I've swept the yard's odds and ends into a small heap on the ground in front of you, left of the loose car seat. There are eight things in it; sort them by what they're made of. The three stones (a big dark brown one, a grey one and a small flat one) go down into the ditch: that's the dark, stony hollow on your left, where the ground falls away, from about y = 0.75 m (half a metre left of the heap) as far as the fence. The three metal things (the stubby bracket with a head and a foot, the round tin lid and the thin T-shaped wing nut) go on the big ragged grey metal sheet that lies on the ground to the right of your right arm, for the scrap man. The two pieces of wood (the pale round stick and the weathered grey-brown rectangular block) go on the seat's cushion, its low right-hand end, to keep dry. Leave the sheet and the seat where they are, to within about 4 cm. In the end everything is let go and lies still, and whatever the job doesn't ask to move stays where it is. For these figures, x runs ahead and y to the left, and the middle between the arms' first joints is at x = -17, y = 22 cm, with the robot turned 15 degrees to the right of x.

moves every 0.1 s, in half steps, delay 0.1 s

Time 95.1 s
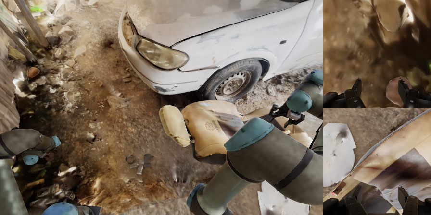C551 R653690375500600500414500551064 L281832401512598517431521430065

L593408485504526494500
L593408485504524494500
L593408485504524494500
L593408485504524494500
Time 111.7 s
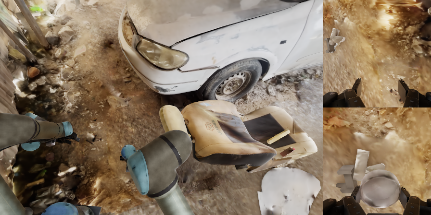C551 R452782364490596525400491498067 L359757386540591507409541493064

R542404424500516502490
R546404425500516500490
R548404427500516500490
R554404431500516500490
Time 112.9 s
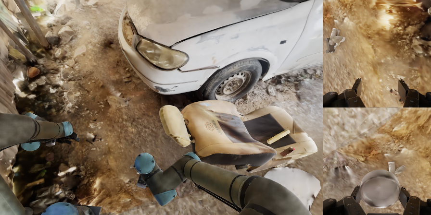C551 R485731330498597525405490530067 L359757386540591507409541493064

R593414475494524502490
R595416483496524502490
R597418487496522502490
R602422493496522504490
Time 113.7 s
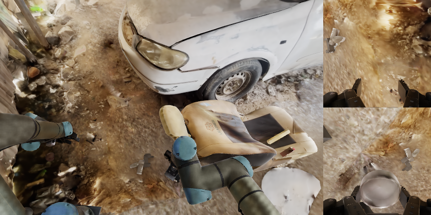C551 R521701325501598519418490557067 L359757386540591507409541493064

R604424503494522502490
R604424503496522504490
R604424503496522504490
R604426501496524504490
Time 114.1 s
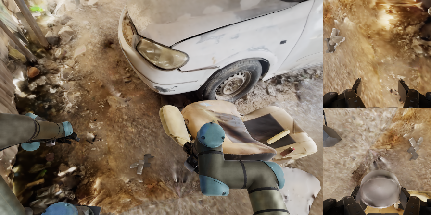C551 R541688326501599516428490568067 L359757386540591507409541493064

R604424501494524502490
R604424501494522502490
R604424501496522502490
R604426503496522502490
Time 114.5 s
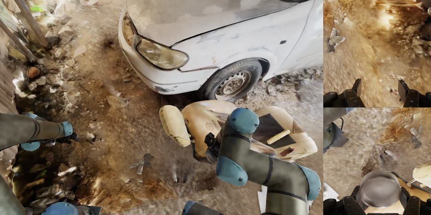C551 R560674326501599512439492579067 L359757386540591507409541493064

R604426501496524502490
R566454501496514502490
R528480501498506502490
hold
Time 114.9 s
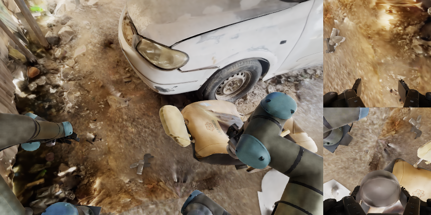C551 R575663326501600509449493585067 L359757386540591507409541493064

hold
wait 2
R504500504
R519502515
R542508534502502498490
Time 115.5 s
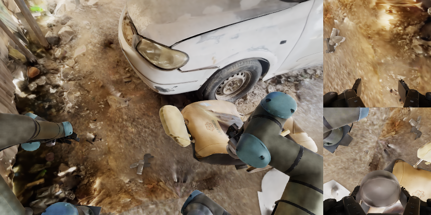C551 R576663327501600509448493585067 L359757386540591507409541493064

R567514553502504498490
R592522567502506496490
R616532576502506498490
R641542583504506496490
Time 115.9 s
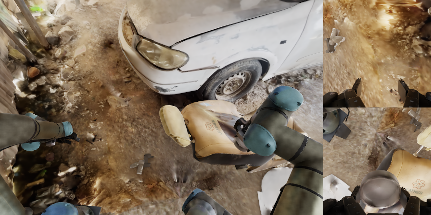C551 R588666336503599510450492587067 L359757386540591507409541493064

R661556586504508496490
R681572583504508494490
R698590574502510494490
R714608561502510494490
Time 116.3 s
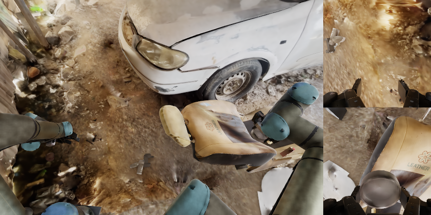C551 R618677352506599512454492589067 L359757386540591507409541493064

R723628544502510494490
R728648524502510494490
R726668502502512494490
R721686478502512492490
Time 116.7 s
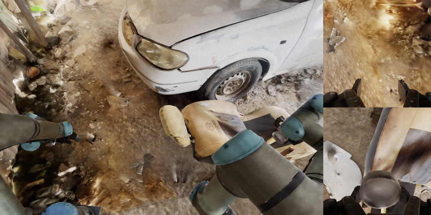C551 R659701359511599513460492591067 L359757386540591507409541493064

R710700453502512492490
R693710430502510492490
R674718411500512492490
R649724396500512492490
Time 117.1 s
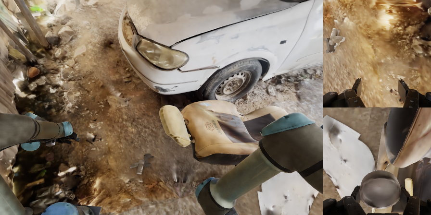C551 R696737350517598513466493594067 L359757386540591507409541493064

R622724383498512492490
R593720373500510494490
R567712370498510494490
R543700372498510494490
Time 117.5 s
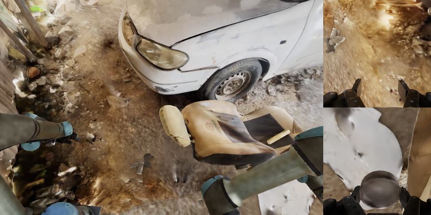C551 R718777329523597511473496596067 L359757386540591507409541493064

R522686379498510492490
R502668386498508494490
R489650396498508494490
R479630411498506496490
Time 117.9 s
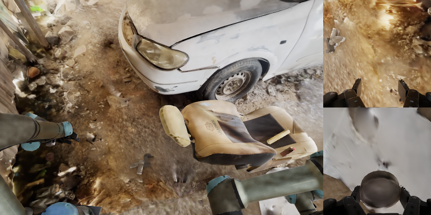C551 R722811308528596508478498598067 L359757386540591507409541493064

R476608425498506496490
R475584441
R480560457498504498490
R487538473
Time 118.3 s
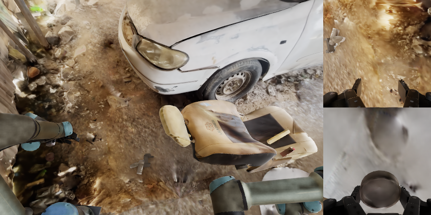C551 R718829295530595506481499598067 L359757386540591507409541493064

R493516488
R498504494
hold
hold
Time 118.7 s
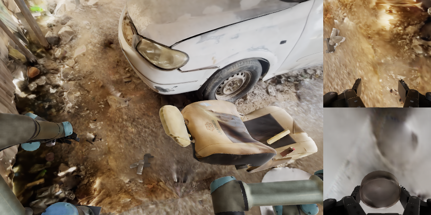C551 R716833293530595505482500598067 L359757386540591507409541493064

hold
R500502500
R500504500
R500506500
R500508500
R500508500
R500506500
R500506500
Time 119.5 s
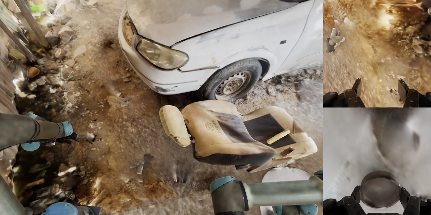C551 R717834292530595505482500598067 L359757386540591507409541493064

R500506500
R500506500
R500506500
R500506500
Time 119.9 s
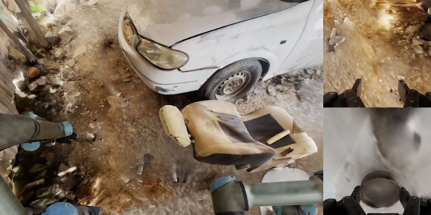C551 R717835292530595505482500598067 L359757386540591507409541493064

R500508500
R498506500
R498506500
R500506500
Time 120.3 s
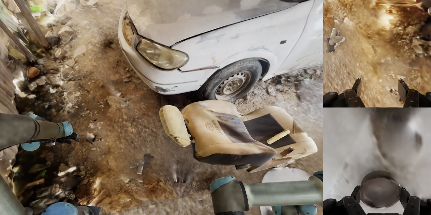C551 R717836292530595505482500598067 L359757386540591507409541493064

R500508500
R500506500
R498506500
R500506500
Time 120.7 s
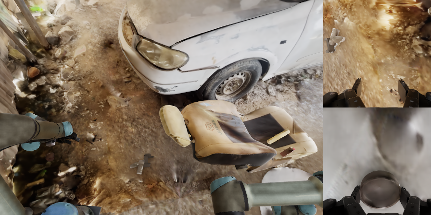C551 R717837292530595505482500598067 L359757386540591507409541493064

R500508500
R500506500
R500500500
hold
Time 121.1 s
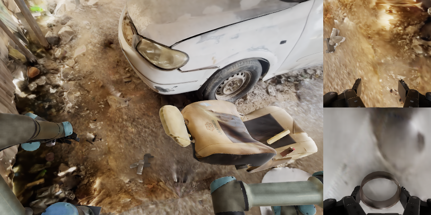C551 R717837292531595505482500598068 L359757386540591507409541493064

hold
hold
R500500500500500500516
R500500500500500500516
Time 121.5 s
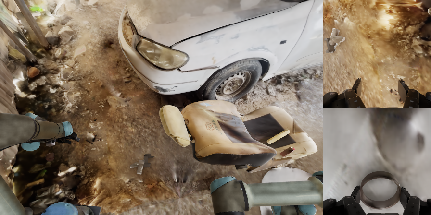C551 R717837292530595505482500598067 L359757386540591507409541493064

R500500500500500500516
R500500500500500500513
hold
hold
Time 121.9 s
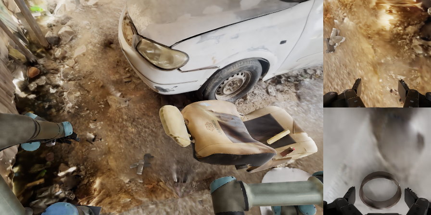C551 R717837292530595505482500598083 L359757386540591507409541493064

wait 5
R498478500
R494456498
R478422501500498500481
R466408506498496502481
R447394515498492504481
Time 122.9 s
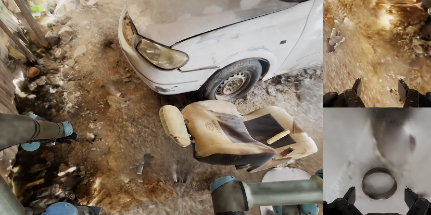C551 R714828292530595505482500598076 L359757386540591507409541493064

R433394522496488506495
R423394524496486506500
R423396524496486506500
R423396524496486506500
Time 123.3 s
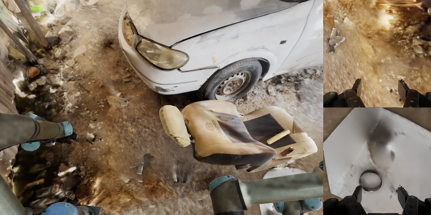C551 R702809296526596505475501597064 L359757386540591507409541493064

R423394524496486506500
R423394524496484506500
R423394524496486506500
R421394524496486506500
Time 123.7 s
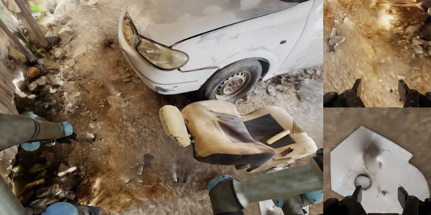C551 R686787301521598506465502594064 L359757386540591507409541493064

R421394524496486506500
R423394524498484506500
R423394524496486506500
R423394524496486506500
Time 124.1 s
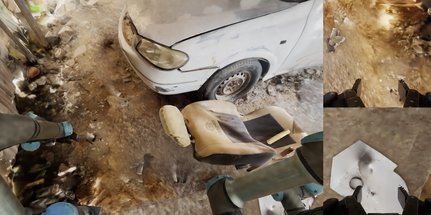C551 R674770305517598505458502591064 L359757386540591507409541493064

R421394524496486506500
R421394524498486506500
R421394524496486506500
R421396524496486506500
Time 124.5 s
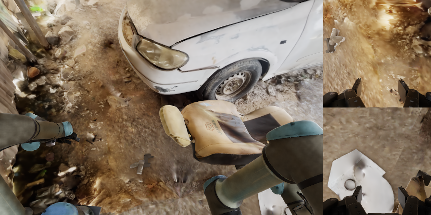C551 R660751309513599505450502587064 L359757386540591507409541493064

R423396524496486506500
R423394524496486506500
R425394524496486506500
R423394524496486506500
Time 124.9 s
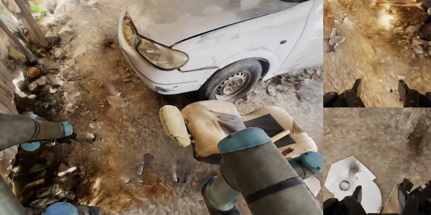C551 R645731313508600503442502582064 L359757386540591507409541493064

R423394524496486506500
R423394524496486506500
R423394524496486506500
R423394524496486506500
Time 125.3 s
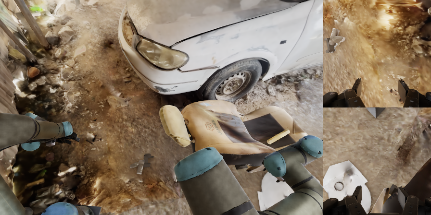C551 R631712318504600501435501576064 L359757386540591507409541493064

R423394524496486506500
R451432515498492504500
R480472505
hold
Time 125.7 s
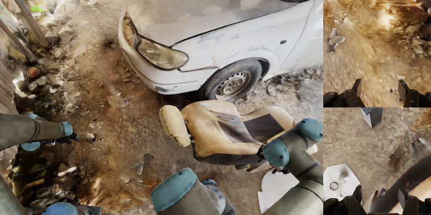C551 R620696321501600500430501571064 L359757386540591507409541493064

hold
hold
L508506504502502502500
L535524512502512504500
L573548520501528510500
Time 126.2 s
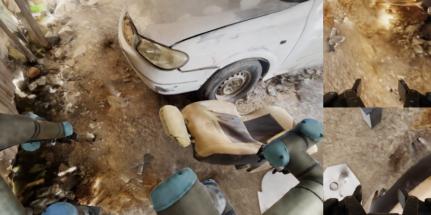C551 R620696321500600500430500571064 L360758387540592507409540494064

L614572526501544514500
L647590522503556518500
L673604515505564518500
L688610500507572520500
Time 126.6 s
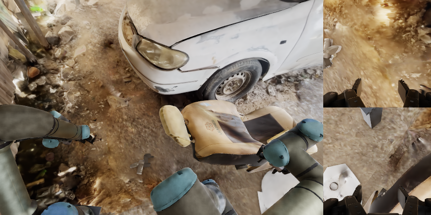C551 R620696321500600500430500571064 L381771391532595498407532520064

L695612484509576522500
L694608464511578523500
L688602448513578521500
L671594437513576519500
